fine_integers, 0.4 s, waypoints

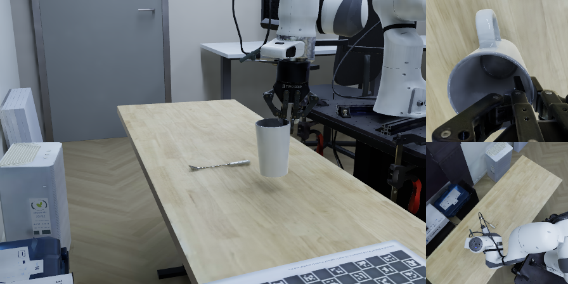R 510 221 150, 4 -2 -100, -93 36 -4, 13. Camera 1087 1243 466, -34 -89 -29, -94 35 0
50953,22122,15012,-17653,25740,-595,1250

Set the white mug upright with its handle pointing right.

47951,26537,15256,-20449,23346,-614,5
